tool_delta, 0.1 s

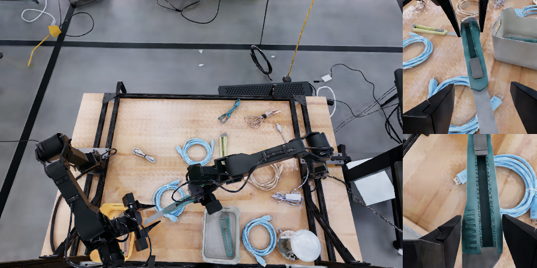R -24 907 159, -53 81 -26, -46 -1 89, 35. L -156 873 93, 78 52 35, 37 7 -93, 47. Camera 1033, 0 91 41, 100 0 0

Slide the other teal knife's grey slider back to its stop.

R500500500500500500465 L502501501503500496501
